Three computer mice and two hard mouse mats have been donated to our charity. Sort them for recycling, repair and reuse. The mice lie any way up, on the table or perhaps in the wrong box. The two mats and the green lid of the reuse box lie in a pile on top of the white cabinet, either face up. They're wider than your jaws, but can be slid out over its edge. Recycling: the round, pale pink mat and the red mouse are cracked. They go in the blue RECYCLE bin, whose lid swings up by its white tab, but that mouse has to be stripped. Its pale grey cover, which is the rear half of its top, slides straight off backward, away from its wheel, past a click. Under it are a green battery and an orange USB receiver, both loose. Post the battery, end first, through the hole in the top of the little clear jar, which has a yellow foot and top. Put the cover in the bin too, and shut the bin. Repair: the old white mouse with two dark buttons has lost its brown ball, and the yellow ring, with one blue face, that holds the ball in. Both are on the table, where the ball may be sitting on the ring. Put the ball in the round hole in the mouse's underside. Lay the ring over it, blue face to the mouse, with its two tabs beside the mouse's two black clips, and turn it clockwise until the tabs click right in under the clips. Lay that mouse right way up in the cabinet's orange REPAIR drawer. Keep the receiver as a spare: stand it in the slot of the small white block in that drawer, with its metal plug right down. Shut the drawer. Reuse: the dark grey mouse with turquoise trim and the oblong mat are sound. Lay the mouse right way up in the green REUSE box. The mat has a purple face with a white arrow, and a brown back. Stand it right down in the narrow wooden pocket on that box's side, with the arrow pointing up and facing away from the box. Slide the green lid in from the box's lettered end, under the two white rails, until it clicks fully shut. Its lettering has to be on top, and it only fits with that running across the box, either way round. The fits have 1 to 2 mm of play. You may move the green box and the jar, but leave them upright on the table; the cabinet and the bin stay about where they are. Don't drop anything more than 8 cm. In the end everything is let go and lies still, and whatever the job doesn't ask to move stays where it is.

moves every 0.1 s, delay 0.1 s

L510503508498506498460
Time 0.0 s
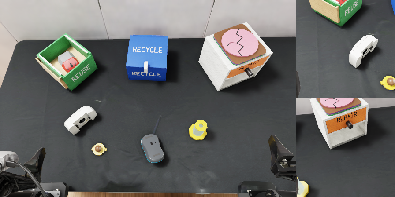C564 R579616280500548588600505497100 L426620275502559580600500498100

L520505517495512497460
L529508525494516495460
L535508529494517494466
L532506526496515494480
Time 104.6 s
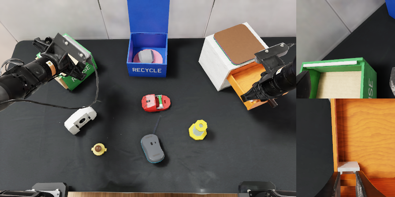C564 R578647324493597521592498539014 L441634356519556581576543452078

hold
hold
hold
hold
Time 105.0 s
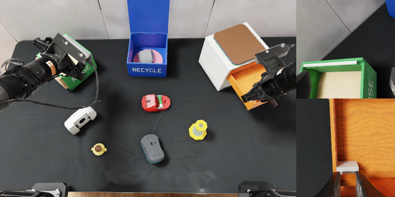C564 R578647324492597522592499539014 L441634356519556581576543452078

hold
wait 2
R500501499
R500502498
R501503498
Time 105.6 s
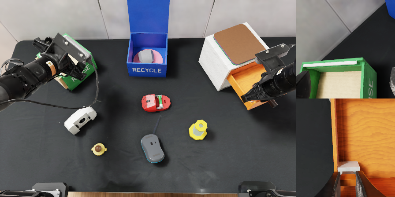C564 R577647324492597522592499539014 L441634356519556581576543452078

R501503498
R501503498
R501503498
R501502499
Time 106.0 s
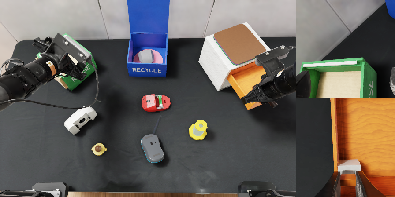C564 R578648323492597522592499539014 L441634356519556581576543452078

R501502499499500500500
hold
R500502500498500500500
R500502500497500499500
R500502500497500499500
R500502500496500499500
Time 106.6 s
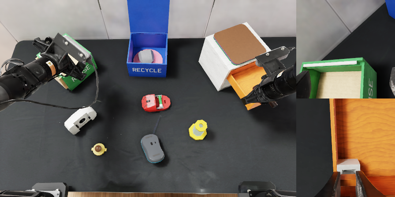C564 R578648323492597522592499539014 L441634356519556581576543452078

R500502499495500499500
R500502499495500498500
R500502499496500498500
R499502499497500499500
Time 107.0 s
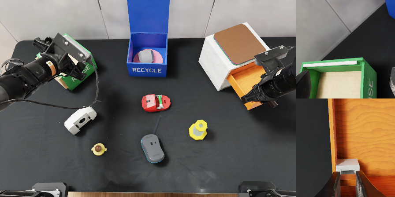C564 R578649323493598518592499538014 L441634356519556581576543452078

R499502499497499499500
R499503500497499499500
R499503500496500499500
R500503500497500499500
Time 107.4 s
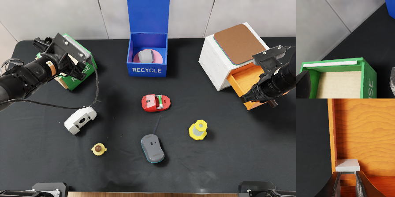C564 R578649323494599516592499539014 L441634356519556581576543452078

R499503500497500499500
R499503500
hold
hold
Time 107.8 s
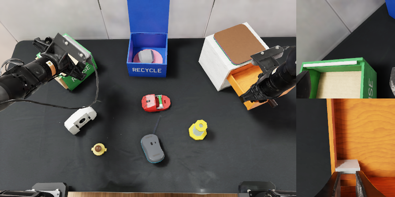C564 R578650323495599513592499539014 L441634356519556581576543452078

hold
hold
R500500500500500500518
R500500500500500500518
R500500500500500500510
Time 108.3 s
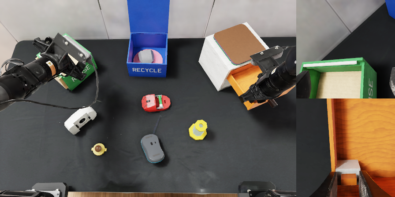C564 R578650323495599513592499539026 L441634356519556581576543452078

hold
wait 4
R501489499
R501478497
R501469496
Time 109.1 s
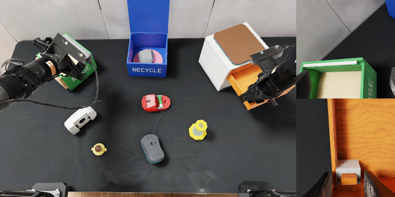C564 R578649323495599512592500539031 L441634356519556581576543452078

R502464495
R502474496
R502486497
R501495498
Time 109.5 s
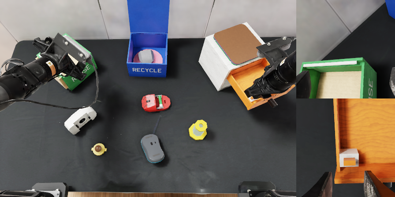C564 R578641322495599511592500539031 L441634356519556581576543452078

R501496500
R501496500
R501497500
R501498501
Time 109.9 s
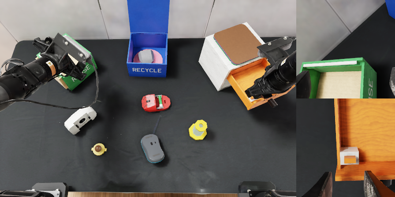C564 R578640322495599512592500539031 L441634356519556581576543452078

hold
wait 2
L507502498500504506491
L514504496499507512491
L522506493498510517482
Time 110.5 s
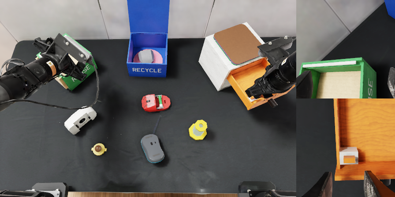C564 R578639322495599512592500539031 L442635356519558580572547449070

L525506492497511520482
L526505492498512520482
L526504492498513520482
L525505492498514521482
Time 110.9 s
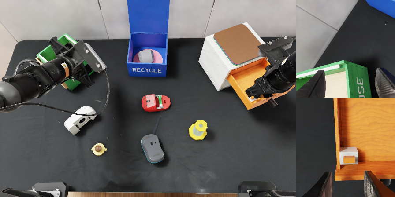C564 R578639322495599512592500539031 L451637352517564575554558439041

L525506492497515522482
L525507491496515521485
L525510490495515520492
L526511489495515520500
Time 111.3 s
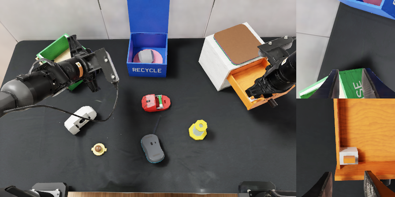C564 R578639322495599512592500539031 L460638349514570570528565429020

L525511489495516520500
L525510489495516520500
L525510488495516519500
L525511487495516519500
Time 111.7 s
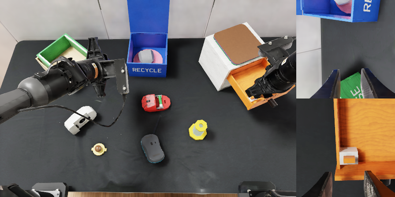C564 R578639322495599512592500539031 L467640346511575565503565424020

L524510487495517519500
L524510488495517519500
L524510488495517519500
L523510487496517518500
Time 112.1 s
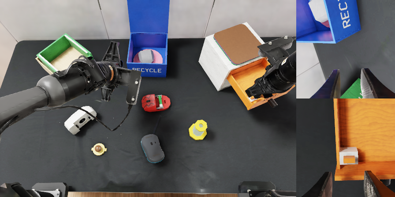C564 R578639322495599512592500539031 L476642342508580559476559423020

L523511486496518518500
L523511486495518518500
L523510487495518518500
L522510486495518518500
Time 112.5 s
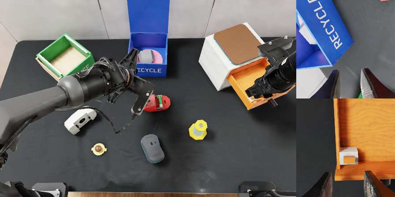C564 R578639322495599512592500539031 L484644338504584554450549429020

L522511486495519518500
L521511486495519518500
L521512486496519517500
L521512486496519517500
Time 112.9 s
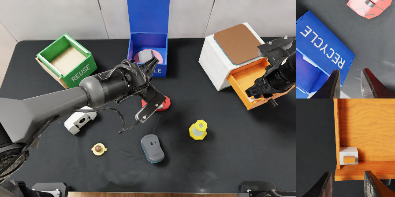C564 R578639322495599512592500539031 L492646334501587550428535440020

L521513486496519517500
L521513486496520517500
L520514486495520517500
L520515487496520517500
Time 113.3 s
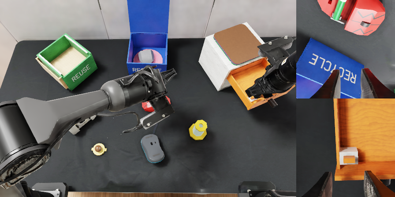C564 R578639322495599512592500539031 L500649330497588547412520456020

L519517488496520517500
L519521490496520517500
L518524492496520517500
L512527497497516514500
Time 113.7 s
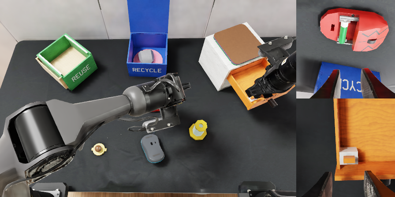C564 R578639322495599512592500539031 L507655327492589544403503477020

L506527500498511511500
L502524503499507508500
L501516504500505505500
L501512505501504503500
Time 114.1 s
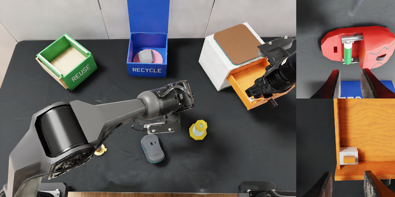C564 R578639322495599512592500539031 L509663326487590542401492488020

L501510507501503502500
L500511507
L500512507
L499511508
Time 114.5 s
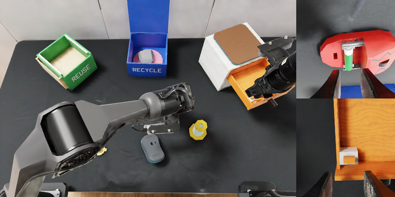C564 R578639322495599512592500539031 L509665326487590542401491490020

L498511508
L498510508
L498508506
L498506505
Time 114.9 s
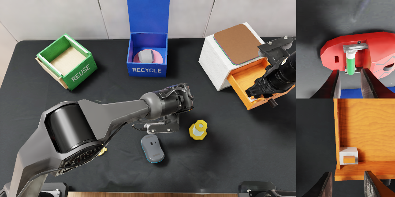C564 R578639322495599512592500539031 L510668328488590542401491490020

L498505504
L498504504
L498504504
L498504504
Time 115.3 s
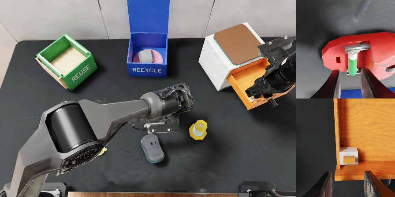C564 R578639322495599512592500539031 L510668328488590542401491491020

L498503503
L499501502
hold
hold
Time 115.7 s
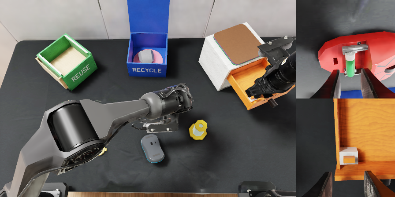C564 R578639322495599512592500539031 L509669328487589543401490491020

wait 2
L500504502
L499508504
L498510505
L498510505500499499500
